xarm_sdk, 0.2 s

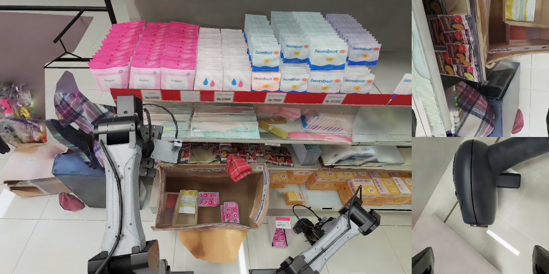R 237 -477 121, 38 -8 -92, -79 -54 -27, 73. L 312 213 735, 41 -9 -91, -90 13 -42, 98. Camera -59 73 1268, 63 -3 -77, -3 -100 2
right.set_servo_cartesian([236.5, -476.6, 120.7, -163.5, -15.6, -60.1])
right.set_gripper_position(636)
left.set_servo_cartesian([312.4, 212.9, 735.1, -155.1, -1.7, -99.0])
left.set_gripper_position(848)

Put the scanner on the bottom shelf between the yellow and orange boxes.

right.set_servo_cartesian([256.9, -478.4, 91.3, -163.4, -16.7, -60.1])
right.set_gripper_position(627)
left.set_servo_cartesian([312.4, 212.9, 735.2, -155.0, -1.7, -99.1])
left.set_gripper_position(850)
